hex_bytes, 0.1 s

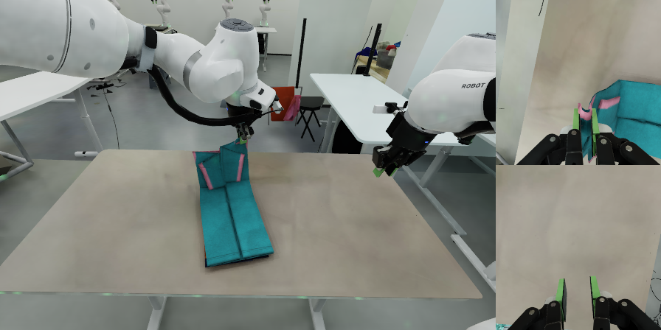R 389 393 496, -4 98 17, 99 1 16, 34. L -7 386 639, 4 95 32, 37 28 -89, 12. Camera 578, 2 61 79, 100 -3 0

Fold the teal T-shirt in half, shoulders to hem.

8008008008008008009407FF87B77F841813829FF8
